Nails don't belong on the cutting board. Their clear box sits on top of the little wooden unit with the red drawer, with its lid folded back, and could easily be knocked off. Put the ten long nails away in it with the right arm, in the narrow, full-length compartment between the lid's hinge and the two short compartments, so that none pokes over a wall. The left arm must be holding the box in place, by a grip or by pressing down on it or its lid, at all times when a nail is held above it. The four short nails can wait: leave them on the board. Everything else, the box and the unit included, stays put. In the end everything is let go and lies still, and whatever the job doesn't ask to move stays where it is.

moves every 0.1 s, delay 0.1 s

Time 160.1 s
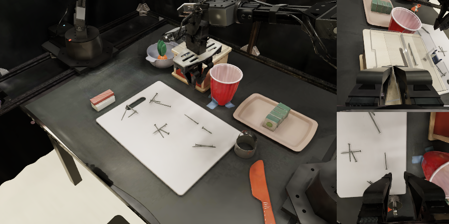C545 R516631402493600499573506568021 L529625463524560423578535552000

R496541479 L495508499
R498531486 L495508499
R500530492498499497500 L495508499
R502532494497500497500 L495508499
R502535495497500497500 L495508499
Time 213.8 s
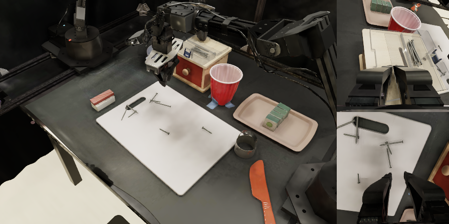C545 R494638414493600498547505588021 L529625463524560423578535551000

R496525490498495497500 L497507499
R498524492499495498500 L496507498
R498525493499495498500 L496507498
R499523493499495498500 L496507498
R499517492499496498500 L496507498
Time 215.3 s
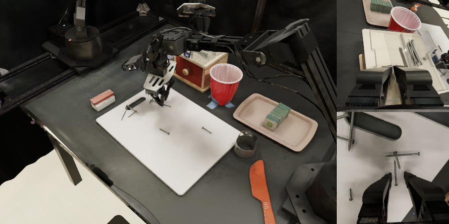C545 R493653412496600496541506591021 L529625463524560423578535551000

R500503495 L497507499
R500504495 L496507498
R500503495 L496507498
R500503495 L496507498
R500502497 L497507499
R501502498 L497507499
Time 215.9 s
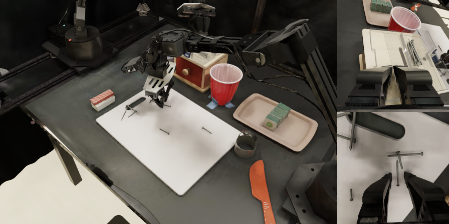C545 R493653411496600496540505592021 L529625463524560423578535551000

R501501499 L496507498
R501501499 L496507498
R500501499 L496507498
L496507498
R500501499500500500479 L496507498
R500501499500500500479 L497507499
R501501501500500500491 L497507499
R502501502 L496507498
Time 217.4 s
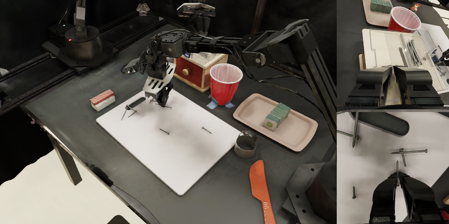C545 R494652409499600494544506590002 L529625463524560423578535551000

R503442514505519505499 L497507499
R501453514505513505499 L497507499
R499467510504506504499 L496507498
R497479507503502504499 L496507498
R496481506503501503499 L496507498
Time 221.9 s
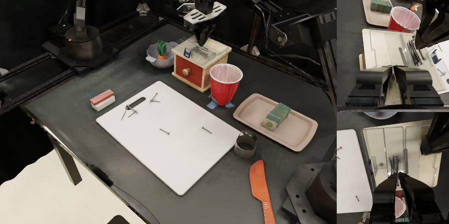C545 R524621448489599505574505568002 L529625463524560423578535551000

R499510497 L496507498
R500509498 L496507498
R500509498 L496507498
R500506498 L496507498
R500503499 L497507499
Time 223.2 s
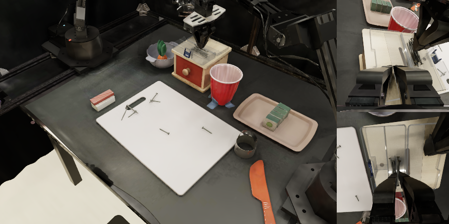C545 R523623448490599503573506568002 L529625463524560423578535551000

R500499500500499500507 L496507498
R500497501 L497507499
R500494500 L496507498
R499484501 L496507498
R498475502 L496507498
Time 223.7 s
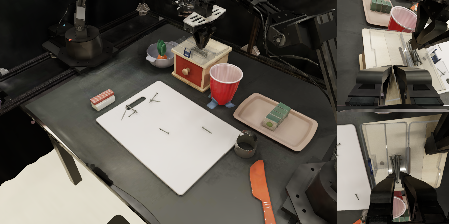C545 R524622447491600501573506569007 L529625463524560423578535551000

R491471497502505501500 L497507499
R483471491502511500500 L497507499
R472479484502516500515 L496507498
R463488477502518500515 L496507498
R471494483502511500509 L496507498
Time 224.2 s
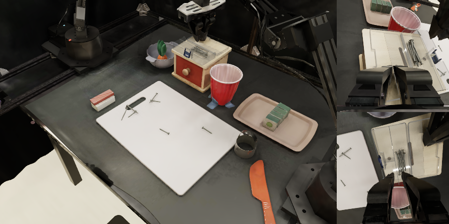C545 R518614443492600503584505554020 L529625463524560423578535551000

R473498483502512500500 L497507499
R474501482502517500500 L497507499
R480500486502513500500 L496507498
R475501483503512500500 L496507498
R474504481503516500500 L496507499
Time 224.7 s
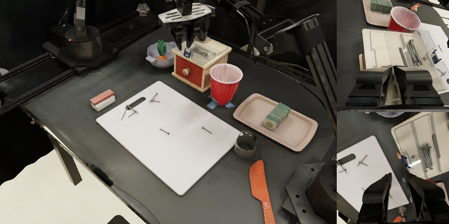C545 R507618436494600505593504536021 L529625463524560423578535551000

R480501486503513500500 L496507498
R478503485503513501500 L496507498
R476509484503516500500 L496507498
R482506488502513500500 L496507498
R480512486502513500500 L497507499
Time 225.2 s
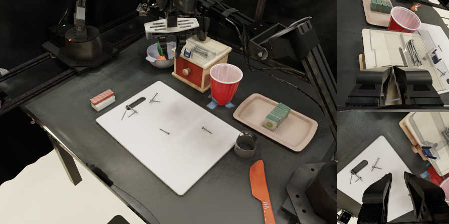C545 R498622430496600508599503513021 L529625463524560423578535551000

R479522485501516500500 L497507499
R485519490501512499500 L496507498
R484523489501513499500 L496507498
R483526488502517499500 L496507498
R487522491501513499500 L497507499
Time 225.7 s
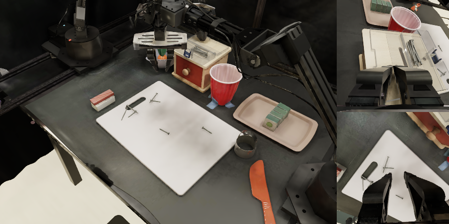C545 R492631426498600510599503489021 L529625463524560424578535551000

R487525491501512499500 L497507499
R488529492501515499500 L496507498
R491524494501513499500 L496507498
R494522495501511499500 L496507498
R496521497502511499500 L496507498
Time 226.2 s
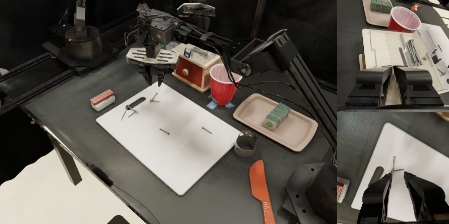C545 R487642423501600510595502470021 L529625463524560424578535551000

R496521498502511499500 L497507499
R497518498501509499500 L497507499
R498510498501505499500 L496507498
R499508499 L496507498
R499508499 L496507498
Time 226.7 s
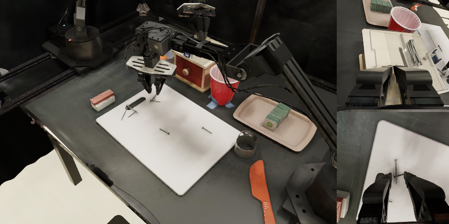C545 R487649422503599510591501459021 L529625463524560424578535551000

R499510499 L496507498
R499507499 L496507498
R499506499 L497507499
R499507499 L497506498
R499508499 L496507498
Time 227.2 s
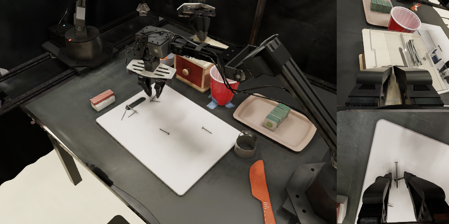C545 R487652422503599510591501459021 L529625463524560424578535551000

R499505500 L496507498
R499502499 L496507498
R499501499 L497507499
L497507499
L496507498
R498501499 L496507498
R499502499 L496507498
L497507499
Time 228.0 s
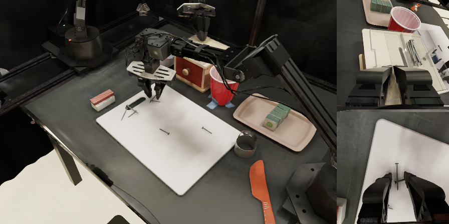C545 R487653422504599511591501459021 L529625463524560424578535551000

L497507499
L496507498
L496507498
L496507498
L497507499
R500502499500500500479 L497506498
R500502499500500500479 L496507498
R501501499499500500491 L496507498
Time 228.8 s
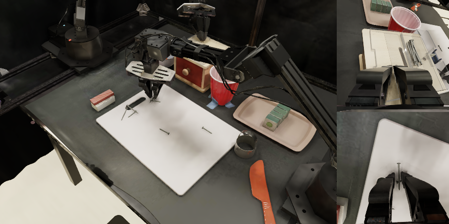C545 R486653423503599512591502459002 L529625463524560424578535551000

R503500500 L497506498
R502500499 L497507499
R503501500 L496507498
R503494500 L496507498
R503488500 L496507498
R501476500 L497507499
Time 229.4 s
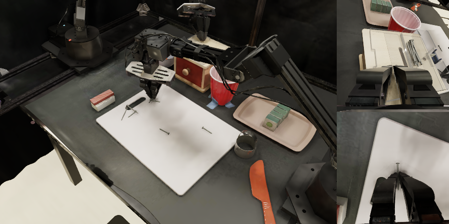C545 R487653422504599510591501459002 L529625463524560423578535551000

R499463502 L497507499
R497451504502492502499 L496507498
R496444505503484503499 L496507498
R496452506503488504499 L496507498
R496465506503495504499 L496507498
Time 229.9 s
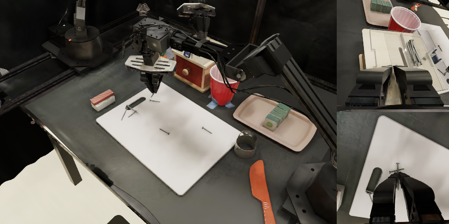C545 R487643421505600508596498471002 L529625463524560423578535551000

R497476506503499504499 L497507499
R496480505503499504499 L497507499
R496480505503499503499 L496507498
R497480505503499503499 L496507498
R498484504502500503499 L496507498
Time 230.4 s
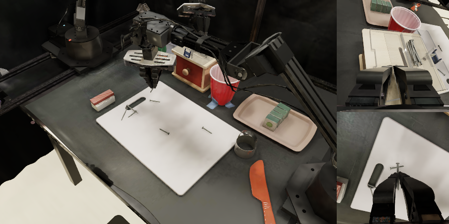C545 R487639421504599509596499472002 L529625463524560423578535551000

R499491503 L497507499
R499495503 L496507498
R501499502 L496507498
L497506498
L497507499
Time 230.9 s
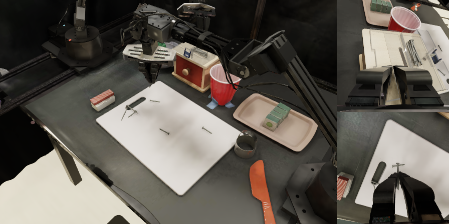C545 R486637422501599511596502472002 L529625463524560423578535551000

L496507498
L496507498
L496507498
L497507499
R506488504500492500499 L497506498
R511475508500484500499 L496507498
R518467514501480501499 L496507498
R522467519501480501499 L497506498
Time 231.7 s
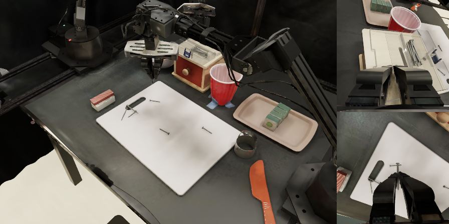C545 R489630424499599511599502488002 L529625463524560424578535551000

R525470521501480501499 L497506498
R527476521500480501499 L496507498
R528478522500480501499 L496507498
R529482522500480501499 L497506498
R530486523500480501499 L497506498
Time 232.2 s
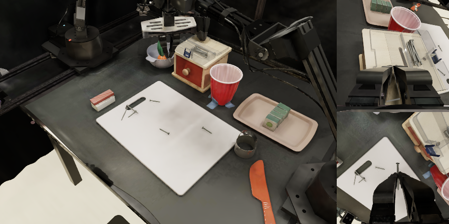C545 R500619433494599511597503522002 L529625463524560424578535551000

R530488523500480501499 L497507499
R531492524499480501499 L496507498
R532495524499479501499 L496507498
R530497525500480501499 L496507498
R526500523500482502499 L497507499
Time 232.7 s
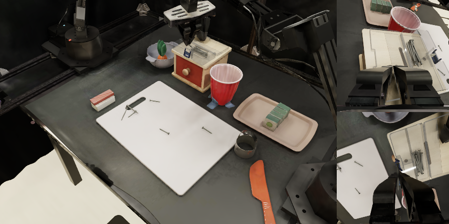C545 R514615443490599508584504553002 L529625463524560424578535551000

R518503517500487501499 L497506498
R511512512499491501499 L496507498
R506517508499493501499 L496507498
R503522506498494500499 L496507498
R503522504498495500499 L497506498
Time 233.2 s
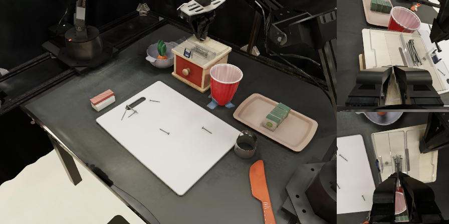C545 R521615448487599508575504566002 L529625463524560424578535551000

R503520503498496500499 L497506498
R501521501498498500499 L496507498
R500519500 L496507498
R499517499 L497507499
R498515499 L497506498
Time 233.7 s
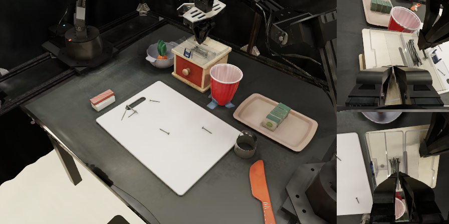C545 R522621449487599507573505568002 L529625463524560424578535551000

R498512499 L496507498
R498508499 L496507498
R498505499 L497506498
R498504499 L496507498
R498503499 L497507499
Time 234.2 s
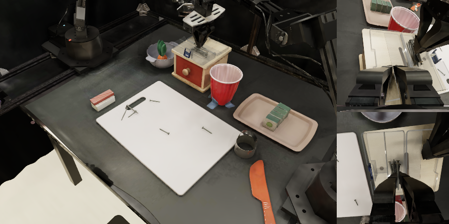C545 R522623449487599507573505568002 L529625463524560424578535551000

R498503499 L496507498
R499503500 L496507498
R498503499 L497506498
R499503499 L497506498
R499503499 L496507498
R500503500 L496507498
R500502500 L497506498
R499502500 L497507499
L497506498
L496507498
L496507498
L497506498
L497507499
L497506498
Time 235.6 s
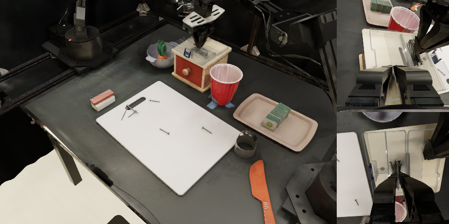C545 R522624449487599506573506568002 L529625463524560424578535551000

L496507498
L496507498
R500499500500500500514 L496507498
R499499500500500500507 L497507499
R500497500 L497506498
R500496500 L496507498
R500487500 L496507498
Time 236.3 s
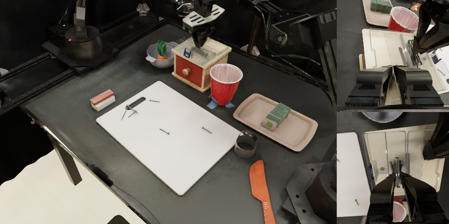C545 R522623449487599506573505568007 L529625463524560424578535551000

R500479500 L496507498
R490477492 L497506498
R480480483499500499500 L497506498
R469490475499500499512 L496507498
R463498471499499499512 L496507498
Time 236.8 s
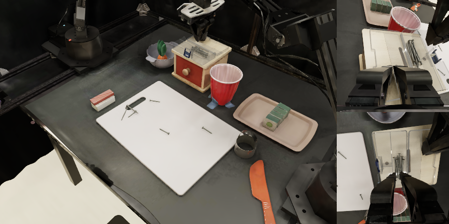C545 R518615446487599505573506568011 L529625463524560424578535551000

R463503471499499499507 L497507499
R467506471 L497506498
R469508472499500499500 L496507498
R469508472 L496507498
R469508472499500499500 L497506498
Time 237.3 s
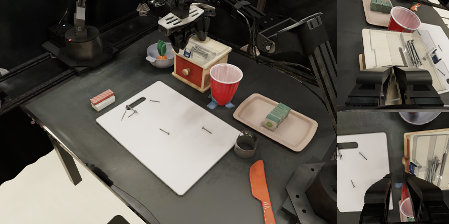C545 R503619434489599503572506569018 L529625463524560424578535551000

R469511472 L497506498
R470514472499499499500 L496507498
R470520473498499498500 L496507498
R471522474498500498500 L497506498
R471522474 L497506498
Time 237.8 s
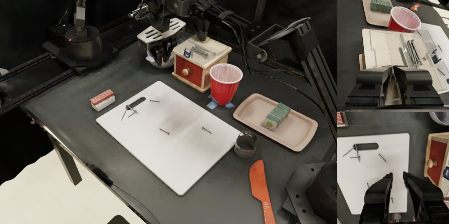C545 R490625422490600501572506569018 L529625463524560424578535551000

R470520476499500499500 L496507498
R471522476 L496507498
R472522476 L497506498
R472524478500500499500 L497506498
R473527479 L497506498
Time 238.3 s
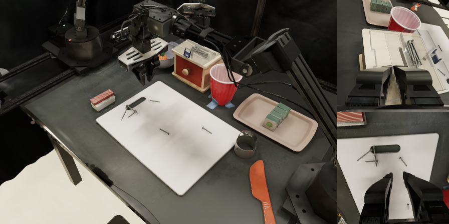C545 R478635412492600500572506569018 L529625463524560424578535551000

R476527480499500499500 L496507498
R484517487 L496507498
R489517492 L496507498
R491518494500500500500 L497506498
R492518495 L497507499
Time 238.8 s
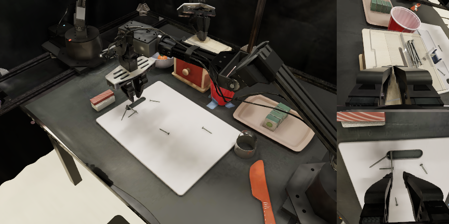C545 R471645407493600499571506570018 L529625463524560424578535551000

R493516494 L496507498
R494510493 L496507498
R497511495 L497506498
R499512496 L497506498
R501512497 L496507498
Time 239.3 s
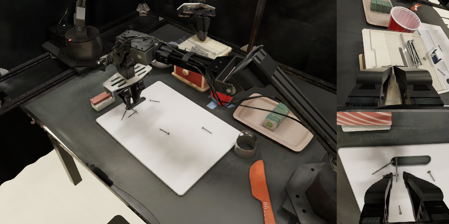C545 R468650406492600499571506570018 L529625463524560424578535551000

R502510497 L496507498
R502509497 L496507498
R501511497 L497506498
R502511497 L497506498
R502508497 L496507498
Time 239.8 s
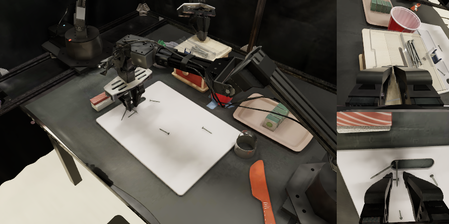C545 R468653406492600499571506570018 L529625463524560424578535551000

R502505497 L496507498
R501503497 L496507498
R501503497 L497507499
R502504497 L497506498
R501503497 L496507498
R501502497 L496507498
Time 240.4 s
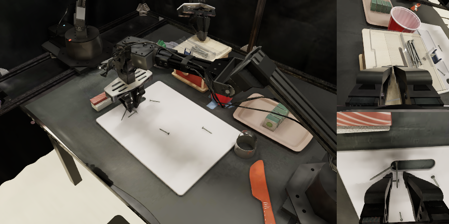C545 R469653406492600500571506570018 L529625463524560424578535551000

R501502497 L496507498
R501503497 L497506498
R501503497 L497506498
R501502497 L496507498
R500502497 L496507498
R501503497 L497506498
R501502497 L497506498
R501502497 L496507498
R501502497499500498483 L496507498
R501502497499500498483 L496507498
R499501497499500499493 L497506498
R500502498 L497506498
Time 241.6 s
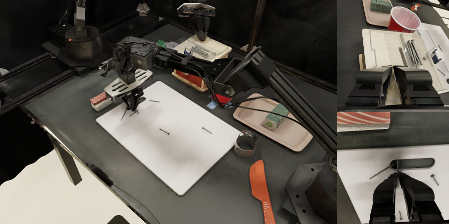C545 R469653406493600499571505570002 L529625463524560424578535551000

R499501499 L496507498
R499502499 L496507498
R499495499 L496507498
R500489498 L497506498
R500477499501500501499 L497506498
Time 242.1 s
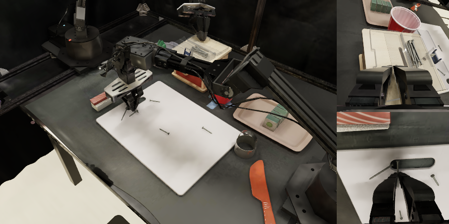C545 R469653405495600498572505570002 L529625463524560424578535551000

R500464502503501503499 L497506498
R503450508505502505499 L496507498
R507440513507502506499 L496507498
R506453512506502505499 L496507498
R505469510504501504499 L497506498
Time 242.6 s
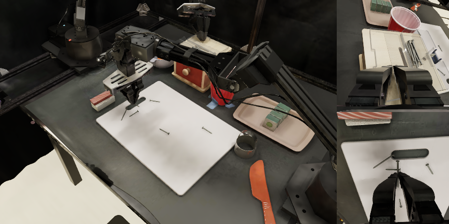C545 R470642404492600501572505570002 L529625463524560424578535551000

R504480509503501503499 L497506498
R504482509502502502499 L496507498
R503482509502501502499 L496507498
R503482510502501502499 L497506498
R501484509503501503499 L497506498
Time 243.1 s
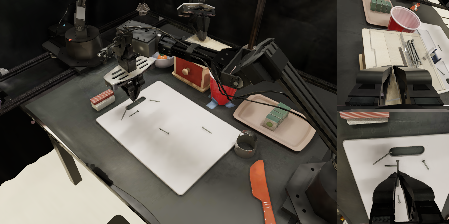C545 R471640405492600502572505569002 L529625463524560424578535551000

R500488506502501502499 L496507498
R500495502 L496507498
L497506498
L497506498
L496507498
